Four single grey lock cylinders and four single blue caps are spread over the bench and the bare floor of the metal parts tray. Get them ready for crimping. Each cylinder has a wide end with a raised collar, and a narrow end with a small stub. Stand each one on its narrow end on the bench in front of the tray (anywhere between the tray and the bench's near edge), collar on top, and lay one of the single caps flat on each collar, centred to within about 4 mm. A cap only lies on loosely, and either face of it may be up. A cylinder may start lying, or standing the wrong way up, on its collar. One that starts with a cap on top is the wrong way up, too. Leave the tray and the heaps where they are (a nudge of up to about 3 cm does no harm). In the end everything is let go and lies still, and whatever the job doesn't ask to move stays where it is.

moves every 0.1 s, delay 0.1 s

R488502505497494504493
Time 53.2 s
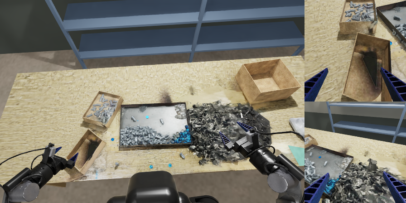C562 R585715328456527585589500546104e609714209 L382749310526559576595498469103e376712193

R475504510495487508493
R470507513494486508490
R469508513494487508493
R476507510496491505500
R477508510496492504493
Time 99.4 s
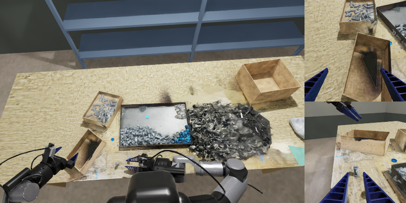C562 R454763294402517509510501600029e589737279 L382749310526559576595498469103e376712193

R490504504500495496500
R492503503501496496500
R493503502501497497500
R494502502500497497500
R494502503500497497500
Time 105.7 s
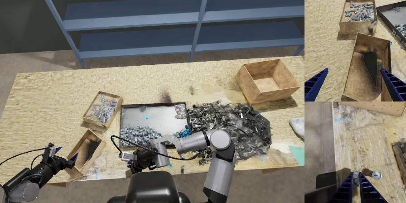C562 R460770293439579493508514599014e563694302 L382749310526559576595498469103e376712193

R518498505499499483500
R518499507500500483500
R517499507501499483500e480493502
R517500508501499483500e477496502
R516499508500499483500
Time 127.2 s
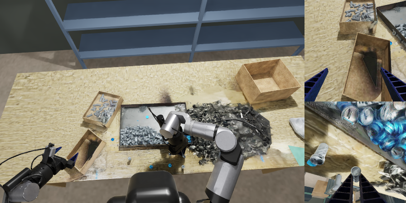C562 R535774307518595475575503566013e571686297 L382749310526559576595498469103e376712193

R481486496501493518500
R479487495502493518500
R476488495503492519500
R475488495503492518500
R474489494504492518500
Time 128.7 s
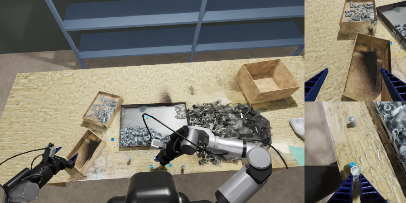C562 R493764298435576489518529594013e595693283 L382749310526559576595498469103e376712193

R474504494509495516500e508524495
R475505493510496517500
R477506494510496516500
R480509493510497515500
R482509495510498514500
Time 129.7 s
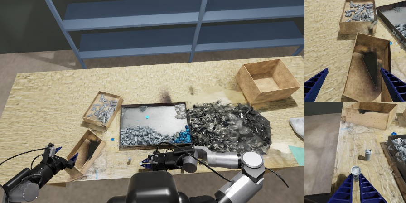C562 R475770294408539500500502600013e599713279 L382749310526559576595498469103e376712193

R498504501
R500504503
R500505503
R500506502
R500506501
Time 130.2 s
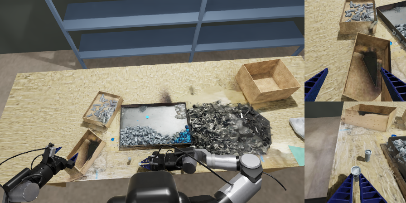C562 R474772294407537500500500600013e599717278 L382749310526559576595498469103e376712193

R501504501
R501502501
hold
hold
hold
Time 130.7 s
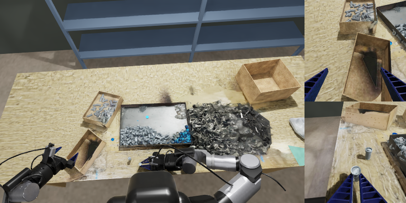C562 R474773294407538500500500600013e599719278 L382749310526559576595498469103e376712193

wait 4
R500502501
R500505501
R499506500
R499506500
R500504500
R501504500
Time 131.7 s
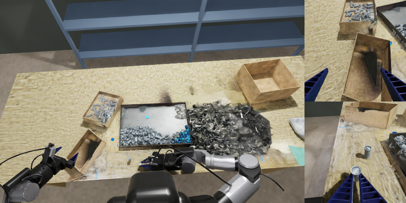C562 R474775295407538500500500600013e599720278 L382749310526559576595498469103e376712193

R500504499
R500503500500501501517
R500501500500501501517e501505496
R500501500500500500512
hold
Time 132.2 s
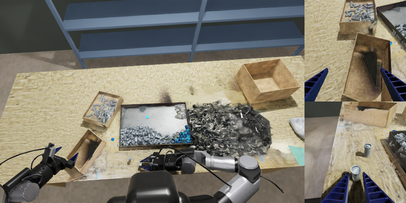C562 R474776295407537500500500600029e599722277 L382749310526559576595498469103e376712193

hold
hold
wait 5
R505492500
R511484500
R516476499
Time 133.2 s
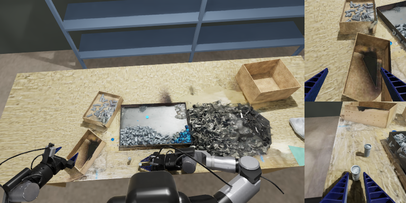C562 R476774295407537500500500600029e600720276 L382749310526559576595498469103e376712193

R517472498
R509475512495503499500
R501480526490505497500e496493509
R498487524494504497500e494499509
R498489526495504497500
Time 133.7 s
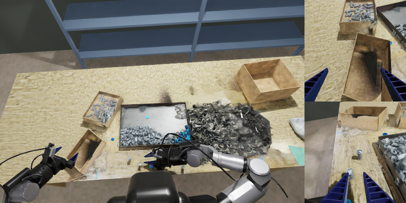C562 R480763302409541502506509599029e602714275 L382749310526559576595498469103e376712193

R499490530492504496500
R499488536493505497500
R500491536494505496500
R500493537494505494500
R500494537495505494500
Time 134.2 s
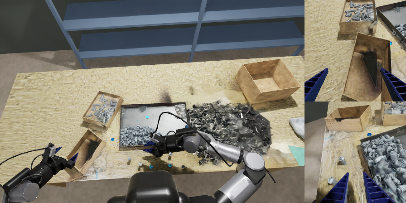C562 R480759318413549503515522596029e596712283 L382749310526559576595498469103e376712193

R501497537496505493500
R502499537496505492500
R502499536496505492500
R503501536496506491500e477498518
R503504538497506490500e474498519
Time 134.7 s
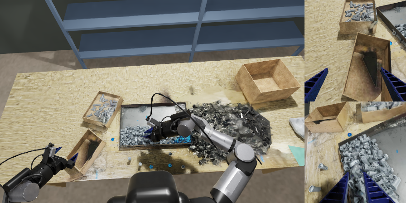C562 R480760336421562506528527592029e585708292 L382749310526559576595498469103e376712193

R502502535498505491500
R504505535499506488500
R505509536499506486500
R503506528499504490500
R505507527499506488500
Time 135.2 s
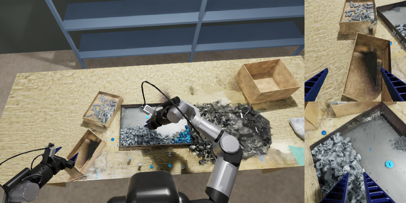C562 R481763351435575510540523589029e572705300 L382749310526559576595498469103e376712193

R506511528500506486500
R502506520501504490500
R505507517501504491500
R505508516500504490500
R503507514500504490500
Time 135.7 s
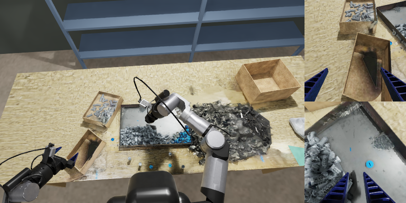C562 R483768363453587515551513585029e557702304 L382749310526559576595498469103e376712193

R503504511501503493500
R502504508501503494500
R503505507501503494500
R501504506501502495500
R503503506501502495500
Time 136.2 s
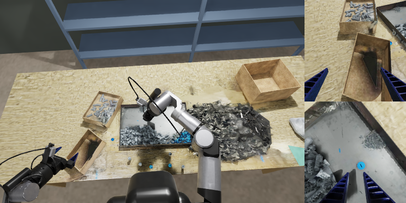C562 R484771367464592519557505582029e547701305 L382749310526559576595498469103e376712193

R502503505500502495500
R502503505500502496500
R502503505501502496500
R502502504501501497500
hold
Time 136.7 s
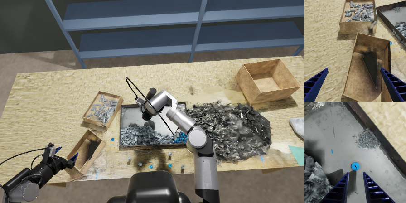C562 R485772369471594520559501581029e541701305 L382749310526559576595498469103e376712193

hold
hold
hold
R499506500
R499511501
R498513501
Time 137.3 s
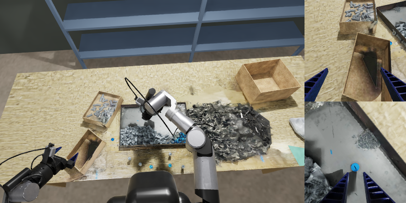C562 R485774369472594521559500581029e540701305 L382749310526559576595498469103e376712193

R499511501
R499508501
R500507501
R500507501
R500507500
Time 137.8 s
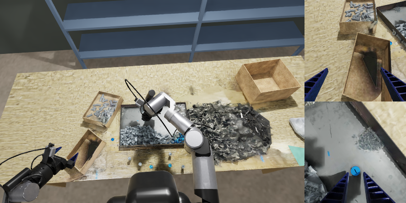C562 R484778370472594521559500581029e539704305 L382749310526559576595498469103e376712193

R499507500
R499507501
R499505501500500500484
R501502501500500500484
R500501500500500500490
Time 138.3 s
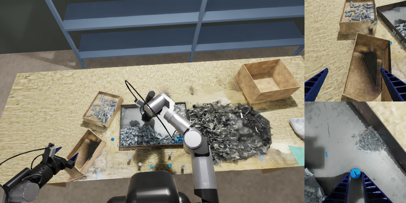C562 R484780370472594521559500581018e538705305 L382749310526559576595498469103e376712193

hold
hold
hold
R500501500500500500506
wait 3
R500495500
R500489500
R500482500
R500477501
R505477488499498499500
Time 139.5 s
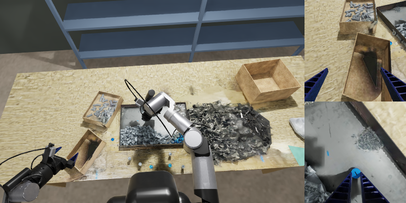C562 R485775370473594520559500581018e540702305 L382749310526559576595498469103e376712193

R511479476498495497500
R509485478498495497500
R508488477499495498500
R513488472499495498500
R516487470498495497500
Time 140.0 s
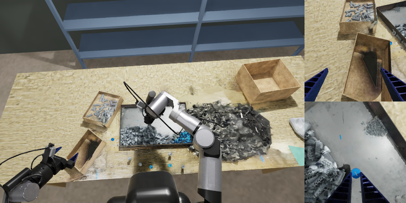C562 R491768359475596516554500584018e551696304 L382749310526559576595498469103e376712193

R514489468499495498500
R514490468499495499500e531496493
R515491468499495499500e529499492
R515493468499496500500
R516494468500496500500
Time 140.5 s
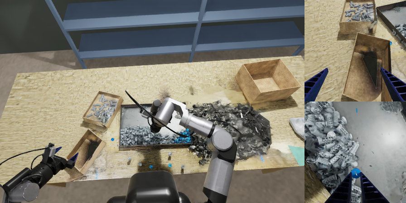C562 R500764343477597512548500588018e567693301 L382749310526559576595498469103e376712193

R515495468500495500500
R515496468500495501500
R516497468501496502500
R516497468501496502500
R515499468501495502500
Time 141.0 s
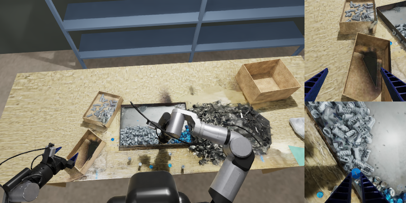C562 R508763329475596511542500591018e580691294 L382749310526559576595498469103e376712193

R516501468501495502500e528503480
R517502468501495502500e527504479
R510500481
R507501485501497502500
R508503483501497502500
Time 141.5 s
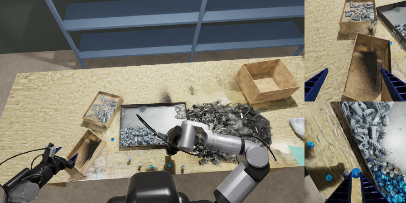C562 R516763315470595511536500593018e593691285 L382749310526559576595498469103e376712193

R510504482501497502500
R507502485501497502500
R507502488501497501500
R505501491501497501500
R501503495
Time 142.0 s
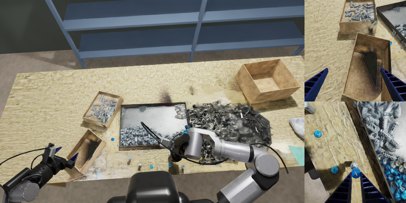C562 R520765308468594510531500595018e598690279 L382749310526559576595498469103e376712193

R499504499
R498505500
R498505500
R498505500
R498505500
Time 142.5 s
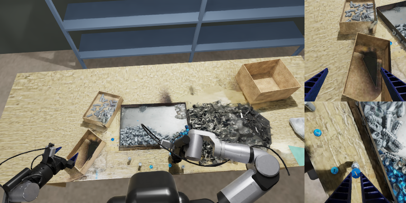C562 R519768308467594511531500595018e599691278 L382749310526559576595498469103e376712193

R498502500
hold
hold
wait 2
R499502501
R498505501
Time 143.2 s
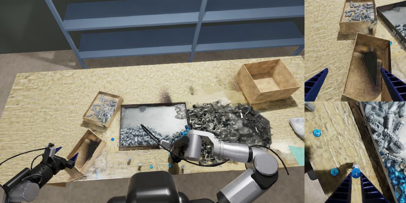C562 R519769308467594511531500595018e598692279 L382749310526559576595498469103e376712193

R498506501
R498506500
R498505501
R499505500
R500505500
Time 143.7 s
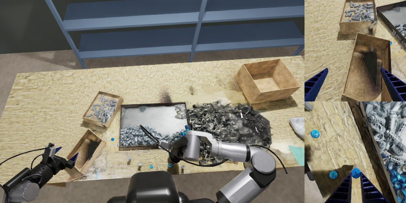C562 R518771309467594511531500595018e598693280 L382749310526559576595498469103e376712193

R500503500500501500515
R500501500500501500515
R500500499500500500510
hold
hold
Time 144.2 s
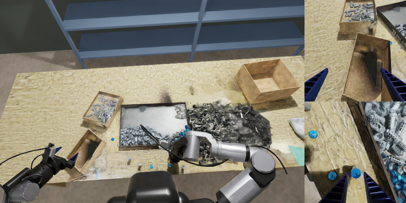C562 R518772309467594511532500595031e598693280 L382749310526559576595498469103e376712193

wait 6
R501494500
R502488500
R503480501
R504477500
R502483496497504495500
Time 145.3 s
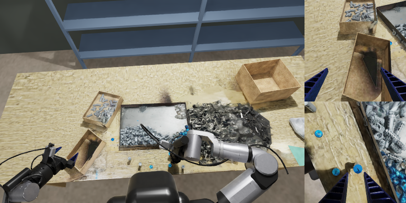C562 R519767308467594510531501595031e597691280 L382749310526559576595498469103e376712193

R499491491493509489500
R495499486493510487500
R497504484493510487500
R498509484493509488500
R498510487495508490500
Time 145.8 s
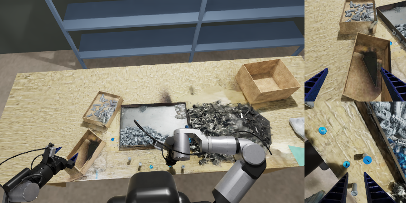C562 R518766300489599502549504587031e586690290 L382749310526559576595498469103e376712193

R498510489496506492500e480509516
R499506494498503495500e488507510
R499505496498503496500
R500506497499504495500
R500506497499504495500
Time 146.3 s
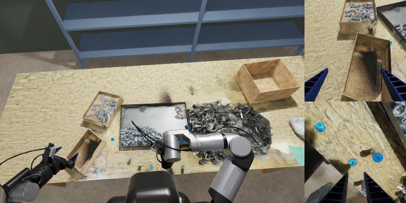C562 R518770296500600498556502583031e578693296 L382749310526559576595498469103e376712193

R500505498499503496500
R500504498499502497500
R500504498499502497500
R500504498499503496500
R500504499499503497500
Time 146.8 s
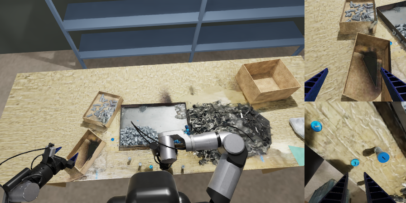C562 R518772294506600495560500580031e574693298 L382749310526559576595498469103e376712193

hold
Re498494500
Re498494500
hold
hold
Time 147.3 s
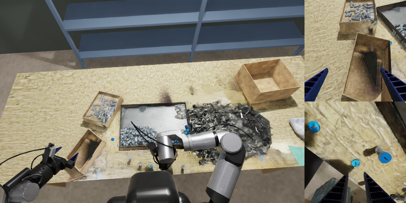C562 R518773294507600495561500579031e572693299 L382749310526559576595498469103e376712193

hold
R500506501
R500511501
R500513499
R500511499
R500508499
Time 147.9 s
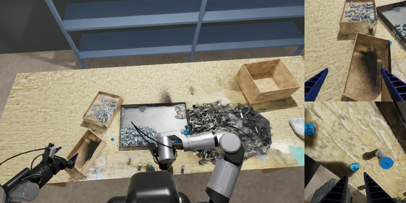C562 R518777295507600495561499579031e572695299 L382749310526559576595498469103e376712193

R500507499
R500506499
R500506499
R500507499
R500507499
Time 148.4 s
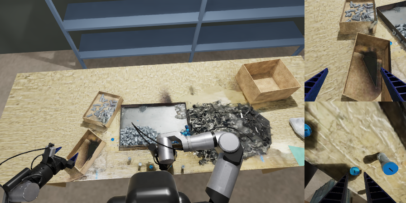C562 R518780295507600495561499579031e572696300 L382749310526559576595498469103e376712193

R500504499499500500482
R499501499499500500482
R499501499500500500489
hold
hold
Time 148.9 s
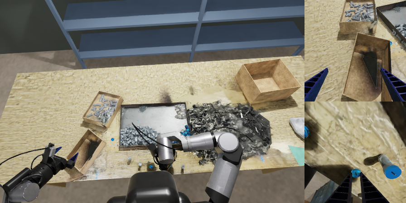C562 R518781294507600495561500579017e571697300 L382749310526559576595498469103e376712193

hold
R500500499500500500507
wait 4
R500495500
R500489500
R500483501
R500479502
R514471500501506500500
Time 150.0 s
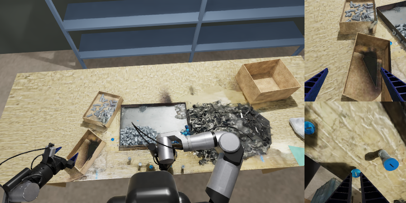C562 R518777293508600494561500579017e573694299 L382749310526559576595498469103e376712193

R528464498501514499500
R531475498501514499500
R525489498501509500500
R520496496500507500500
R516496497501506501500
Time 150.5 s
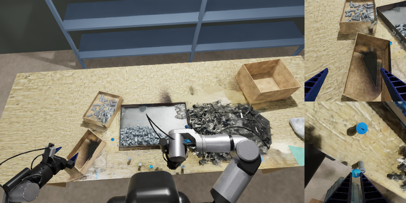C562 R531766292507599493575499566017e584688291 L382749310526559576595498469103e376712193

R513497498501505501500
R510498498500504500500
R505498499
R502502500
R501504501
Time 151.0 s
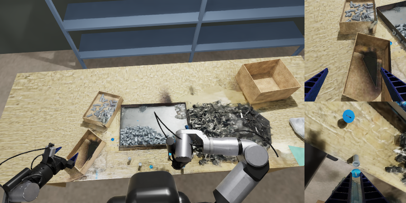C562 R535765291506600493579499562017e589687287 L382749310526559576595498469103e376712193

R501505501
R501505500
R501506500
R501506500
R500503500
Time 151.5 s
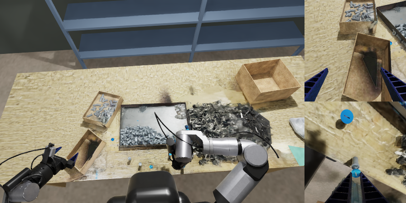C562 R535768292506600493579499562017e590688287 L382749310526559576595498469103e376712193

hold
hold
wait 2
R501503500
R501505499
R501506498
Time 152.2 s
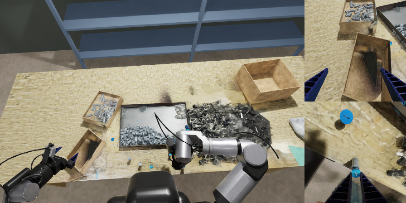C562 R535770291506600493579499562017e590689287 L382749310526559576595498469103e376712193

R501506498
R501505498
R500505499
R500505500
R500503499500500500515
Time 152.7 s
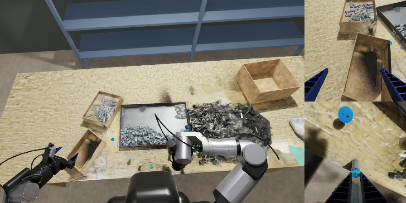C562 R536772291506600493579499562017e590690287 L382749310526559576595498469103e376712193

R500501499500500500515
R500501500500500500509
hold
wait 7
R500493500
R500487500
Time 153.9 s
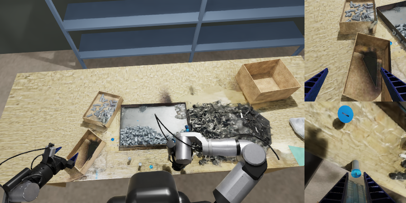C562 R536772290506600493579500561031e589689288 L382749310526559576595498469103e376712193

R500480503
R499477503
R484483504500499500500
R470491504498498500500
R475496502
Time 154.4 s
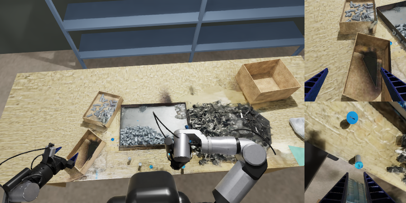C562 R529764291507599491578501563031e585687290 L382749310526559576595498469103e376712193

R476499503499499500500
R470501502
R471501502498499500500
R471502503
R467504503499499499500
